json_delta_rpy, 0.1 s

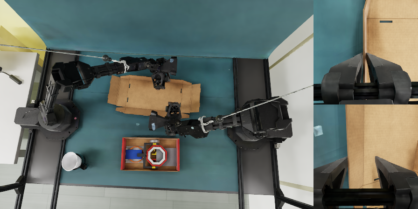R 49 -72 40, 44 22 -87, 89 -4 45, 42. L 229 -68 42, -3 -56 -83, -100 4 1, 3. Camera -151 -23 1026, 24 1 -97, 5 -100 0

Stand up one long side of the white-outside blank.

{"right": {"position": {"x": -1.4, "y": -1.8, "z": -0.3}, "grip": 0.78}, "left": {"position": {"x": -1.3, "y": 0.1, "z": 0.0}, "rotation": {"roll": 0.2, "pitch": -0.3, "yaw": -0.2}, "grip": 0.00}}
